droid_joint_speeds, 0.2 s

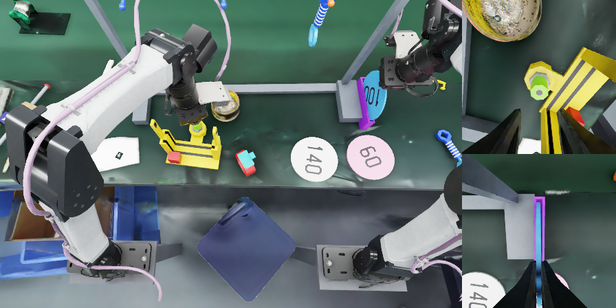R joints -8 110 95 -60 -3 -9, 424 -360 144, 26 1 -96, 3 -100 0, 4. L joints -29 118 99 -70 0 39, 348 115 108, 2 -1 -100, -93 -37 -1, 34. Camera 55 3 715, 30 2 -95, 2 -100 -2

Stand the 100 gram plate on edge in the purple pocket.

[0.00, 0.00, -0.01, 0.00, 0.00, 0.00, 1.00, 0.00, 0.00, 0.00, 0.00, 0.00, 0.00, 0.61]
